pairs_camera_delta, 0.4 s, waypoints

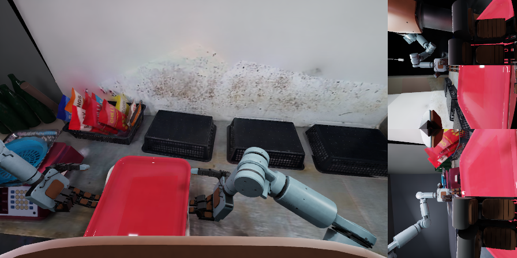R -10 206 644, -95 -31 3, 29 -92 -27, 144, tips -79 -43 124, -125 -203 92, -100 -217 86, -14 -81 62, 5 -92 53. L -380 196 662, 97 -21 -12, 24 92 30, 141, tips -81 49 120, -115 206 91, -90 218 87, -12 82 61, 8 91 52. Base. Camera 806, 0 -71 -70

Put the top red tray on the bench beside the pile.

R: position x=-12 y=+0 z=+0 rotation rx=+0.1 ry=+0.0 rz=-0.1 grip=+1 thumb thumb_x=+0 thumb_y=+0 thumb_z=+0 ring ring_x=+0 ring_y=+0 ring_z=+0 | L: position x=+12 y=+1 z=+0 rotation rx=+0.1 ry=-0.1 rz=-0.1 grip=+4 thumb thumb_x=+0 thumb_y=+0 thumb_z=+0 index index_x=+0 index_y=+0 index_z=+0 middle middle_x=+0 middle_y=+0 middle_z=+0 ring ring_x=+0 ring_y=+0 ring_z=+0 little little_x=+0 little_y=+0 little_z=+1 | base forward=+0 left=+0 turn_left=+0.0
